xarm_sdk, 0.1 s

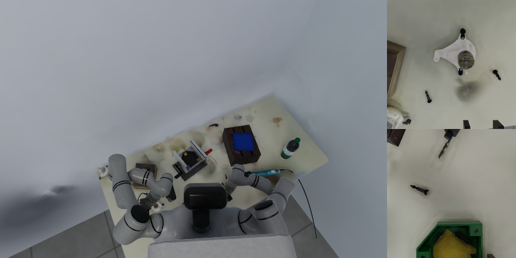R 200 -158 40, -4 7 -100, -84 -54 0, 19. L 126 282 115, -13 45 -88, -96 -28 0, 39. Camera -146 48 1287, 54 -4 -84, -4 -100 2
right.set_servo_cartesian([200.3, -158.1, 40.1, -179.9, 4.5, -57.1])
right.set_gripper_position(256)
left.set_servo_cartesian([125.6, 281.5, 114.7, -180.0, 28.2, -74.0])
left.set_gripper_position(511)

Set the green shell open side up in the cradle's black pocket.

right.set_servo_cartesian([200.9, -159.7, 30.3, -180.0, 4.4, -57.2])
right.set_gripper_position(241)
left.set_servo_cartesian([125.7, 281.4, 114.5, -180.0, 28.1, -74.0])
left.set_gripper_position(516)
